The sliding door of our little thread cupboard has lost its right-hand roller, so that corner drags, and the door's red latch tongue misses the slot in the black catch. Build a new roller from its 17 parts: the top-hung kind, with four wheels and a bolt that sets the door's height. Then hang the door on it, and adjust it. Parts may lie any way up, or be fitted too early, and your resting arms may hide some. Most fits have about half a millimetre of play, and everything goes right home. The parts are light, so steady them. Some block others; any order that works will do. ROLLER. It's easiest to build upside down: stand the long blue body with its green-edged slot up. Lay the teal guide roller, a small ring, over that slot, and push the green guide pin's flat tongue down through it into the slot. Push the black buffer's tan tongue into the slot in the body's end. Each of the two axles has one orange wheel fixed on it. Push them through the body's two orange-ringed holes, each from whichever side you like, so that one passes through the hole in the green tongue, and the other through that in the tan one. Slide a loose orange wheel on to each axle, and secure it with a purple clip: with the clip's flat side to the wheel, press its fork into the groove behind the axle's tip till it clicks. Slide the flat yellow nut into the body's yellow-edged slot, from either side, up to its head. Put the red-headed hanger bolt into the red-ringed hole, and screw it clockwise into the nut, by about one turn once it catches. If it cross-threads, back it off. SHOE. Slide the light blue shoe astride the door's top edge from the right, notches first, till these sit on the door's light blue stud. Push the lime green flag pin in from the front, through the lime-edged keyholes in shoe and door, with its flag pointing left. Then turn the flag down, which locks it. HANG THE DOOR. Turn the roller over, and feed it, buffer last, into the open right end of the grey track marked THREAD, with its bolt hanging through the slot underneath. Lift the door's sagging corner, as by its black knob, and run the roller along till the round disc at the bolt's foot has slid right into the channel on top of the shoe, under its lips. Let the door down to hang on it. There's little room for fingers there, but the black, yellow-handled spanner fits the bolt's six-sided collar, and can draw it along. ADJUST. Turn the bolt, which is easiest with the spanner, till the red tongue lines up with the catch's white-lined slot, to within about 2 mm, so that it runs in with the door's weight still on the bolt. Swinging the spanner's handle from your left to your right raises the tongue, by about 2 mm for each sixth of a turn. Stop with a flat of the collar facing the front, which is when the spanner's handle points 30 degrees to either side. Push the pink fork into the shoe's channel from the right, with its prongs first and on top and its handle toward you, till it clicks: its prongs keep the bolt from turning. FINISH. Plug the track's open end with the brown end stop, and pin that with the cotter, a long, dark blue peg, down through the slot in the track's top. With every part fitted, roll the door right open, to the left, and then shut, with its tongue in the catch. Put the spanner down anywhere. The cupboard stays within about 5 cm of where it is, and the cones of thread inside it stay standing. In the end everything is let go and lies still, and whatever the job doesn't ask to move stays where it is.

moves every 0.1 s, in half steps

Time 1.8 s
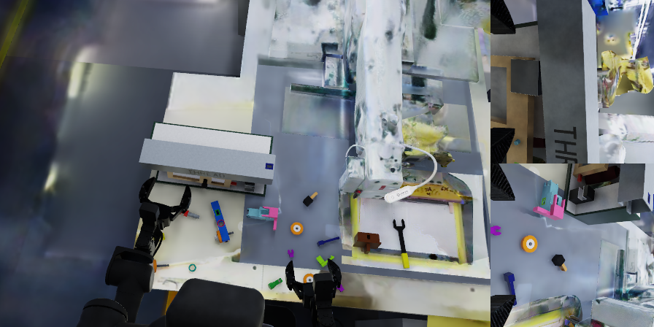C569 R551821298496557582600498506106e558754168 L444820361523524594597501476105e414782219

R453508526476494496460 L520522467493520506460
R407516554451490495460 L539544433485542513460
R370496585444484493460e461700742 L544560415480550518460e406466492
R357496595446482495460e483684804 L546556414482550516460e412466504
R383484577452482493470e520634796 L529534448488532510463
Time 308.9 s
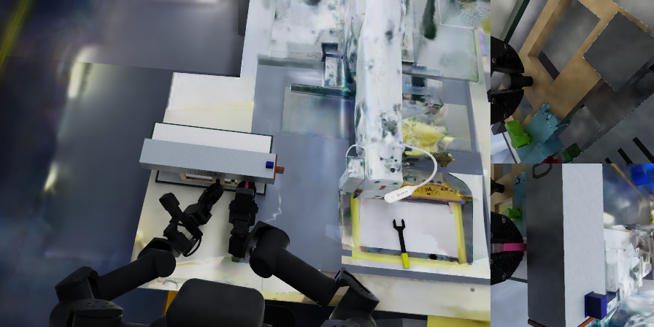C569 R504819357510553584599501488010e569776255 L480839361545535582570429492020e398775259

R483502505 L504498499
R480500504 L506498498
R478500504 L506498498
R480500504 L508498498
R482500503 L508498498
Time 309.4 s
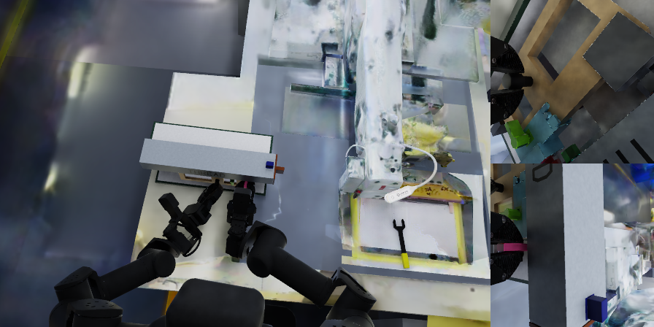C569 R503819357511553584599500486010e567777255 L479840361545535582570429492020e398775259

R487500504 L508498498
R488500503 L508498498
R488500503 L508498498
R488500503 L508498498
R488500503 L508498498
R488500503 L508498498
R488500503 L508498498
R488500503 L508498498
R488500503 L508498498
R488500503 L508498498
R488500503 L508498498
R488500503 L508498498
R488500503 L508498498
R488500503 L508498498
R488500503 L508498498
R494500502 L508498498
R499500502 L508498498
R504500501 L508498498
R508500500 L508498498
R504500501 L505498496
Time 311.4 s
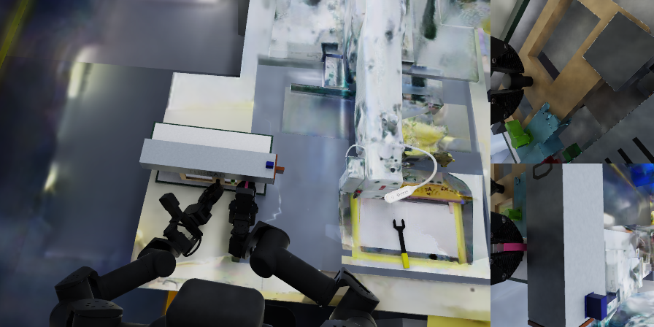C569 R504819357509553584599501488010e569776255 L480839361546535582570429492020e398775259

L503498497
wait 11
R499500498
R499498496
R493498498
R489500499
R485502500
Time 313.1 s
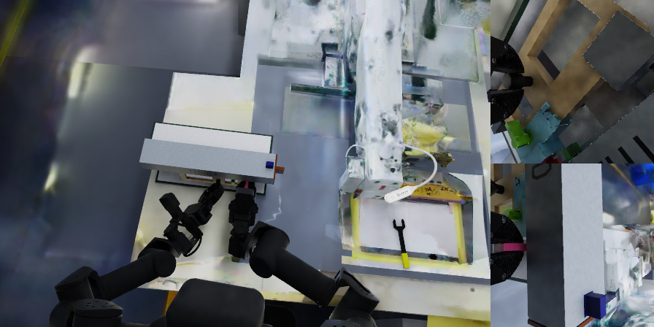C569 R504819357510553584599501487010e569776255 L480839361546535582570429492020e398775259

R482502501
R479500500
R477500500 L504498499
R479500500 L506498498
R481498499 L506498498
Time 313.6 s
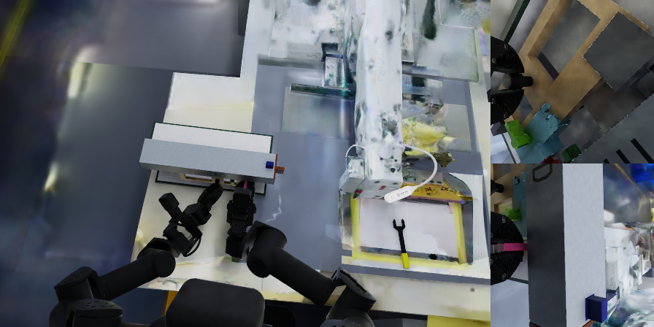C569 R503819357511553584599500486010e567777255 L479840361545535582570429492020e398775259

R482498501 L508498498
R482498501 L508498498
R481498499 L508498498
R481498499 L508498498
R482498501 L508498498
R482498501 L508498498
R481498499 L508498498
R481498499 L508498498
R482498501 L508498498
R482498501 L508498498
R481498499 L508498498
R489498499 L508498498
R496498499 L508498498
R501500498 L508498498
R501500498 L506498498
R504498499501496502491 L503498497
R508498498502494501491
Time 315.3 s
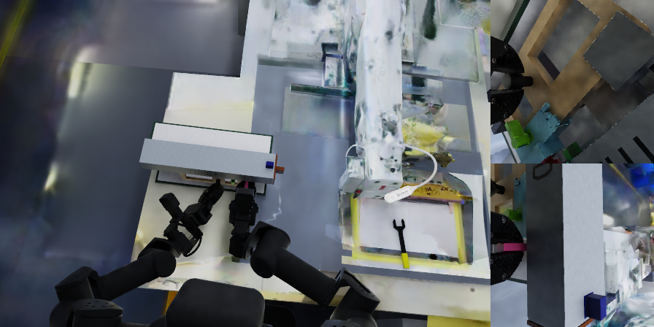C569 R504819357508553585599502489010e570776255 L480839361546535582570429492020e398775259

R508498498
R506500498502496499491
R504500501502492499491
R504500501
hold
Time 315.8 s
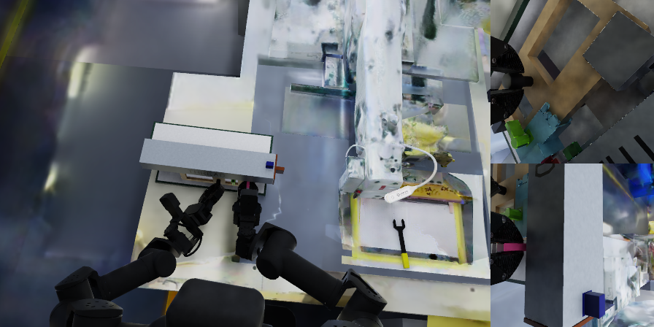C569 R505819357504552585600502494010e573775254 L480839361546535582570429492020e398775259

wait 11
R498500499
R494500500
R490500501
R488500501
R488502501
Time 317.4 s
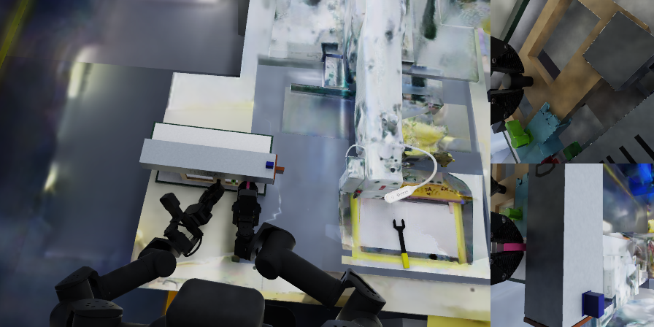C569 R505819357505551586600501493010e573775254 L481839361546535582570429492020e398775259

R490502501
R490500501
R490500501
R490500501
R490500501
R490500501
R490500501
R490500501
R490500501
R490500501
R490500501
R490500501
R496500499500498500514
R502500499500498500511
R499486475501500502510
R497470453
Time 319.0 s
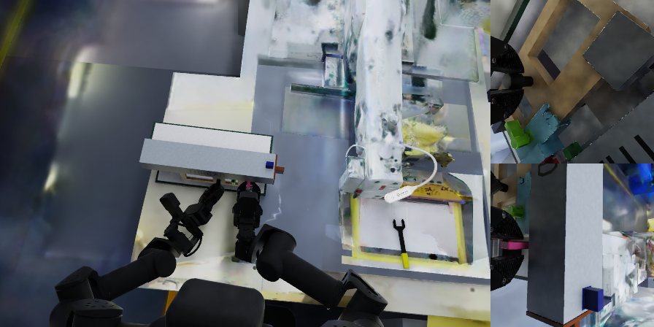C569 R506817354506551586600500493020e574775253 L481839361546535582570429492020e398775259

R494476458512488484500
R499488475524476466500
R506508492530468454500
R505514505535464448500
R511520509536466446500
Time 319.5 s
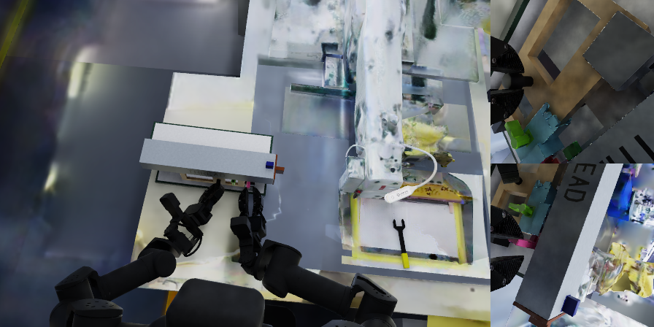C569 R507815351499526597593465511020e581771252 L481839361546535582570429492020e398775259

R511520509535466446500
R512520511535466446500
R513518515536466446500
R512516519536466446500
R516514527536468446500
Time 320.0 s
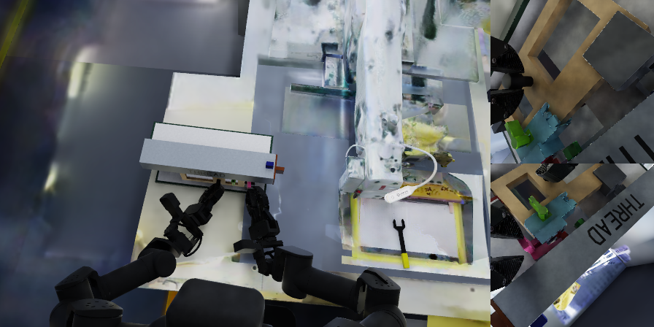C569 R509819352474499596560422515020e585766257 L481839361546535582570429492020e398775259

R520510534538468443500
R522506541538468443500
R517504537538468445500
R515510531536468446500
R507508525528474459500
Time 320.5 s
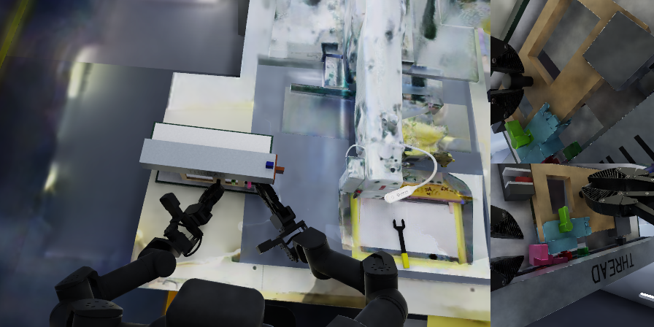C569 R514820360444488582514401495020e585761266 L481839361546535582570429492020e398775259

R506504521519484472500
R496502509507492488500
R495500504
R494500502
R494500502
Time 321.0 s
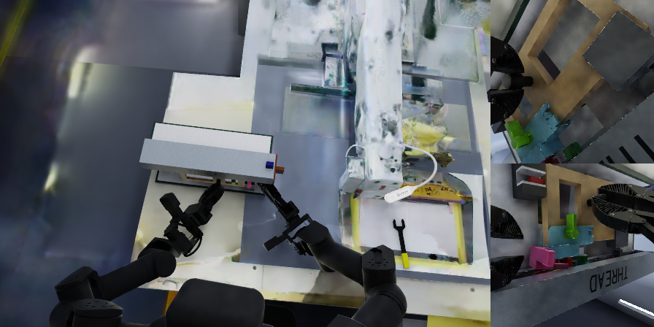C569 R514821361439488578506401490020e584760268 L481839361546535582570429492020e398775259

R496500501
R496500501
R496500501
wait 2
R498500501500500500480
R498500501500500500480
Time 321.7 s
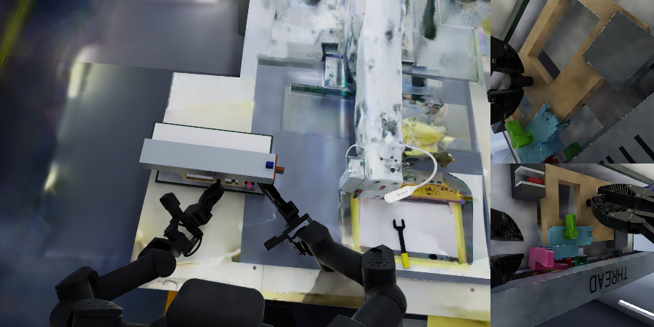C569 R514821361439489578506401490008e584760269 L481839361546535582570429492020e398775259

R500500500500500500486
hold
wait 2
R494496514
R489492526
R490490522
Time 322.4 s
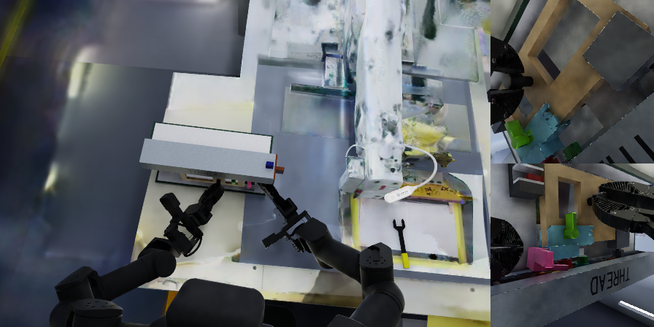C569 R512820364439489578506401491000e582760270 L481839361546535582570429492020e398775259

R491492519
R491494519
R490492522
R494494516
R493496506
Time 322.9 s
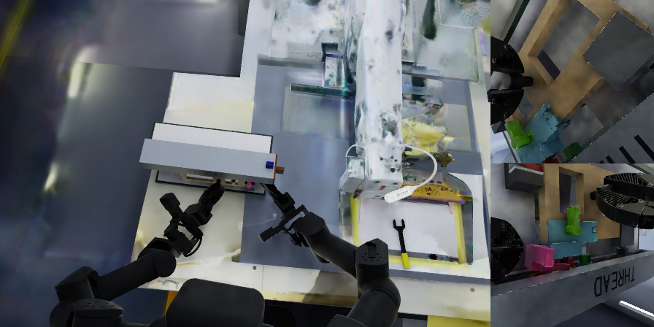C569 R511819368439489578506401490000e580760272 L481839361546535582570429492020e398775259

R490496501
R489494499
R489494499
R489494497
R489496497
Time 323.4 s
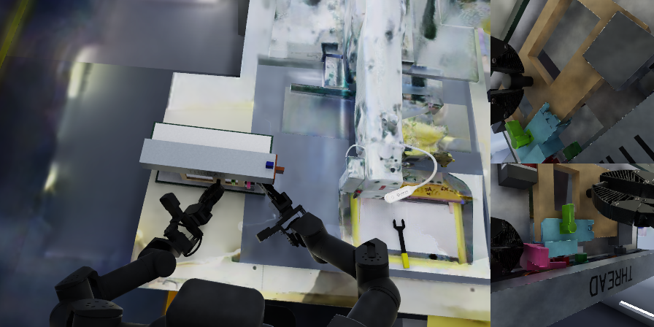C569 R509818368439489579506401490000e580760272 L481839361546535582570429492020e398775259

R491498498
R495498497
hold
hold
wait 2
R496498499
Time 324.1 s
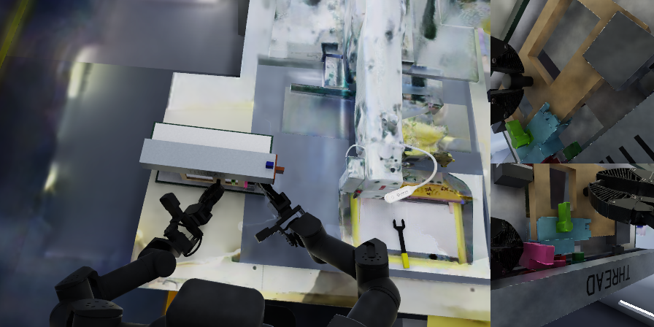C569 R507818368439489578506401490000e580760272 L481839361546535582570429492020e398775259

R494498500
R492498500
R492498500
R489498499
R487498498
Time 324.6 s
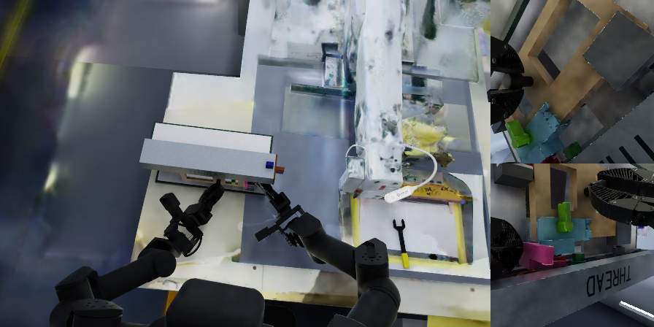C569 R507818368439489579505401490000e580760272 L481839361546535582570429492020e398775259

R489498497
R489498497
R489498497
R489498497
R489498497
R489498497
R491498496
R491498496
R491498496
R491500498
R491500498
R493500496
R493500496
R493500496
R493500496
R493500496
R489498497
R486498496
R484498494
R484498494
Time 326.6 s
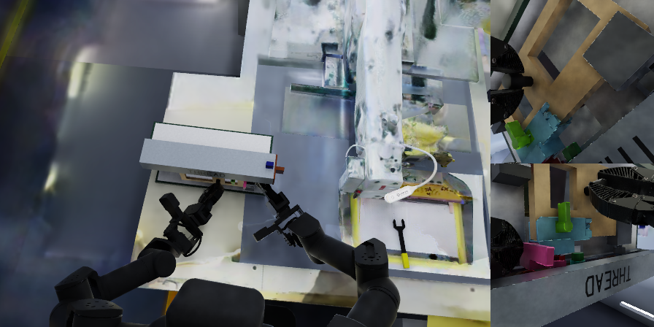C569 R507818368440489579505401490000e580760272 L480839361546535582570429492020e398775259

R484498494
R486498494
R486498494 L503498497
R486498494 L503498497
R486498494 L503498497
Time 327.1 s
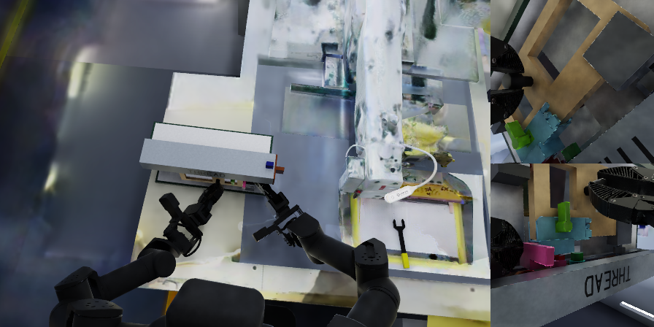C569 R506817368440489579505401490000e580760272 L480839361545535582570429492020e398775259

R486500496 L503498497
R491500496 L503498497
R491500496 L503498497
R490500495 L503498497
R490500495 L503498497
R493500496 L505498496
R493500496 L506498498
R493500496 L506498498
R493500496 L505498496
R493500496 L505498496
R493500496 L506498498
R509504489 L506498498499500498514
R526508482 L505498496499500498506
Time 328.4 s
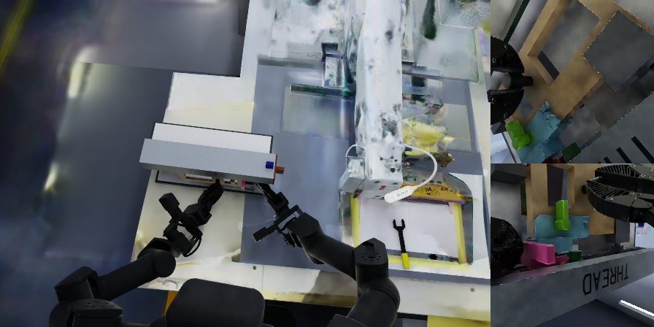C569 R506817367439488578506401490000e580760272 L480839361546535582569428492024e398775259

R537522469 L503498497
R541530463 L496502501
R540532466 L493502504
R530522481 L492502502
R525518485 L494502502
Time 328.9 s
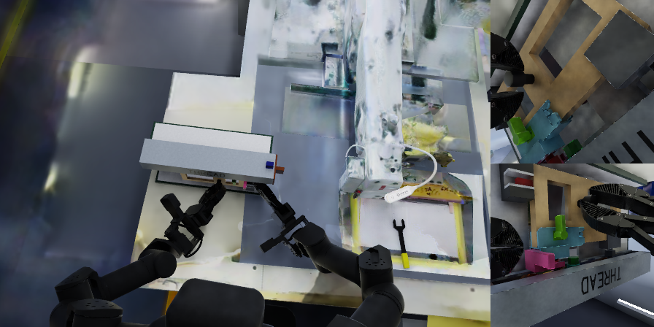C569 R511822360438488578507401490000e583761268 L481839360547535581569428491026e398775259

R527516484 L495500504
R529518483 L495500504
R526516488 L494500502
R524514491 L496500501
R524514491
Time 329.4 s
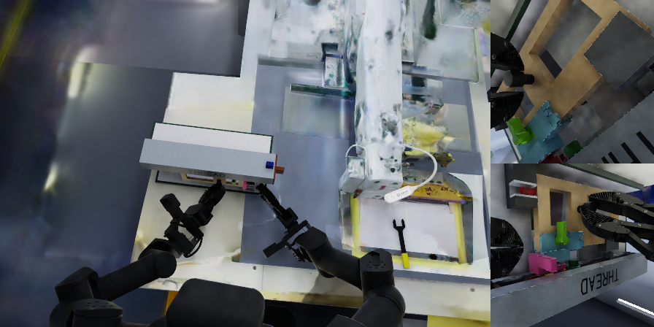C569 R513824356438488578507401490000e583762267 L481839360546535582569428492026e398775259

R524514491
R524512491
R521510494
R518508497
R515506500
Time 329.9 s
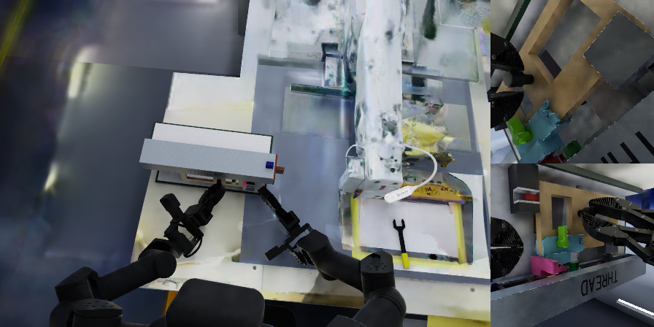C569 R515826354438488578507401491000e584762266 L481839360546535582569428492026e398775259

R515504502
R515504502
R511502501
R506502500
R504500501
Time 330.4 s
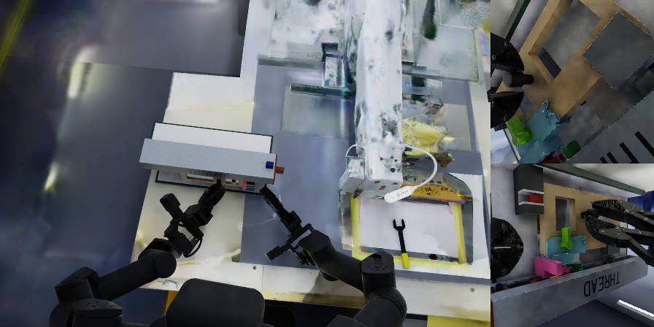C569 R516826354439489578506401490000e584762266 L481839360546535582569428492026e398775259

hold
hold
hold
hold
L484502502501500516500
L467504507503500532500
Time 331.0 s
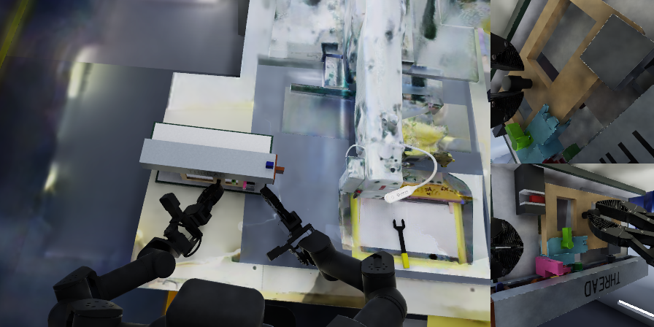C569 R517826354439489578506401490000e584762265 L478839361543538582574434492026e397774259

L463502509507502538500
L462504507505500538500
L462504505504500536500
L463504502504502536500
L463504502503502539500
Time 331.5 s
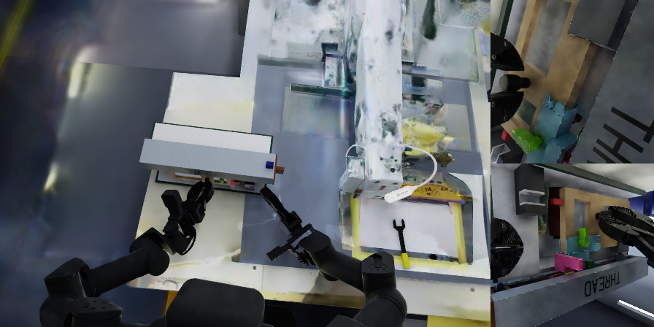C569 R517826354439489578506401490000e584762265 L468839363528546584592463490026e392770263

L463504502503500539500
L465502502504500536500
L470502502504502534500
L480502502502502522500
L484502501502502516500
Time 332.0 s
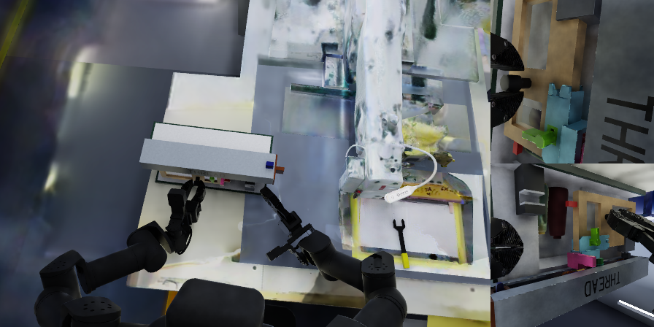C569 R517826354439489578506401490000e585762265 L461840364515549586599489489026e390767266

L483502499501502516500
L482502501500500515500
L484502502501500512500
L490502501501500510500
L487502499500500506500
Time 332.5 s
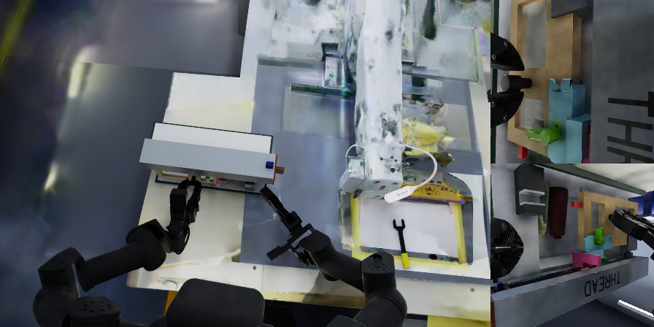C569 R517826354439489578506401490000e585762265 L457840364510550586599499489026e389766267

L485502500
L487502499
L496502499
hold
hold
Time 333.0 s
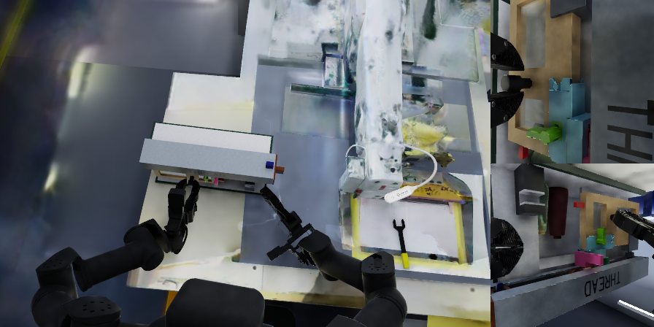C569 R517826354439489578506401490000e585762265 L456840364510550586599500489026e389765268

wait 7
L520502496
L542502494
L562500493
L571494494
L571494494
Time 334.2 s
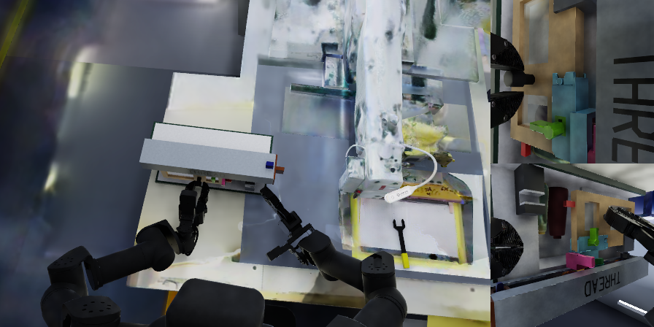C569 R517826354439489578506401490000e585762265 L465841363508551586599501490026e394768269

L565494494
L545494496
L537494498
L535496498
L532494497
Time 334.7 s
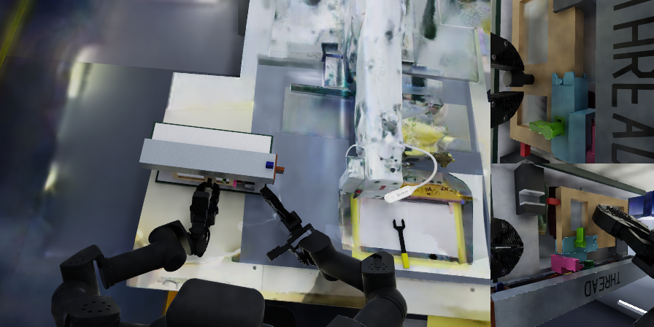C569 R517826354439489578506401490000e585762265 L473841362508551586599501490026e400771270

L529494498
L527494499
L529494498
L527494499
L525494499
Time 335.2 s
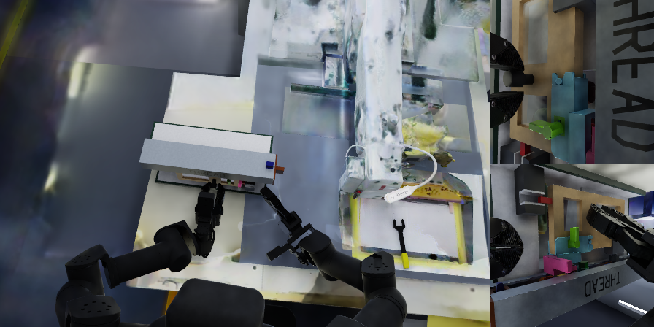C569 R517826354439489578506401490000e585762265 L477841361509551586599500490026e403772271

L520494498
L522494498
L522494498
L520494498
L515494500
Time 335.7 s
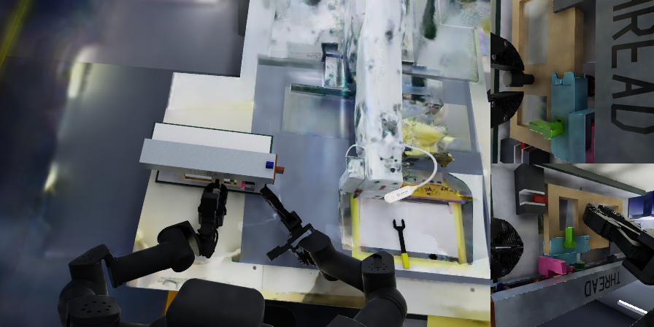C569 R517826354439489578506401490000e585762265 L479841361509551586599500490026e404773271

L511496501
L510496499
L508496500
L506496500
L506496500
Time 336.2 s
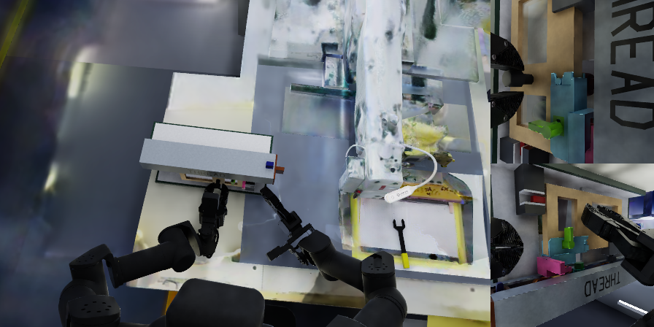C569 R517826354439489578506401490000e585762265 L480840361509551586599500489026e405773271

L504498499
hold
hold
hold
L500500500502500499514
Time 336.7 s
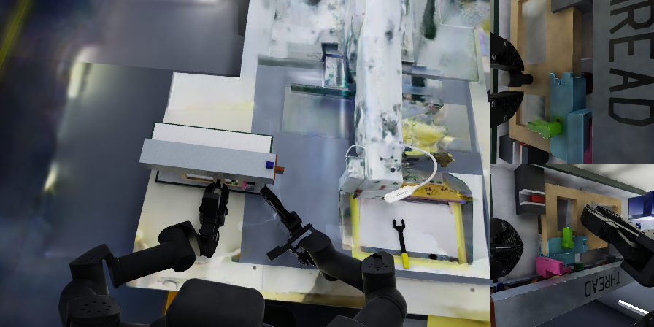C569 R517826354439489578506401490000e585762265 L481840361510550586599500489027e405773271

L500500500502500499514
L498504499500500500511
L496504499498500501505
L496502499
hold
